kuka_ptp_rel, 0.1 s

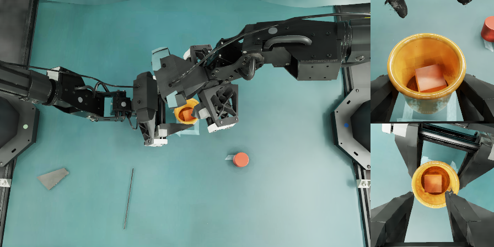R joints -7 7 11 13 49 -29, 16 -13 156, -14 36 -92, 95 31 -2, 30. L joints 3 17 46 1 -42 0, 20 -5 69, 4 -91 -42, -100 -5 1, 48. Camera -137 4 673, 22 -1 -98, 1 -100 1

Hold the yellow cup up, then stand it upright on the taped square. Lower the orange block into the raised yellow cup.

R: PTP_REL {A1 -0.11, A2 -0.69, A3 0.37, A4 0.01, A5 0.30, A6 -0.06}
R: GRIP(29.0)
L: PTP_REL {A1 -0.08, A2 0.82, A3 -0.03, A4 -0.12, A5 -0.80, A6 0.07}
L: GRIP(3.4)
